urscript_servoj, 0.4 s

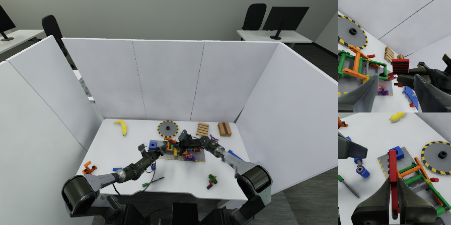R joints 31 100 -65 57 32 -76, 336 2 187, 29 69 -66, 90 -43 -6, 10. L joints -37 79 -24 0 -37 -54, 302 78 214, 77 -58 -26, -16 -57 81, 56. Camera -95 19 944, 68 4 -73, 5 -100 0
servoj([0.5423, 1.7539, -1.1316, 1.0005, 0.5568, -1.3194]) # right
rq_move(230) # right
servoj([-0.6413, 1.3771, -0.4249, -0.0085, -0.6429, -0.9499]) # left
rq_move(113) # left

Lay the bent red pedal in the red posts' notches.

servoj([0.5484, 1.7580, -1.1434, 1.0204, 0.5475, -1.3246]) # right
rq_move(255) # right
servoj([-0.6372, 1.3735, -0.4220, 0.0243, -0.6712, -0.9484]) # left
rq_move(114) # left
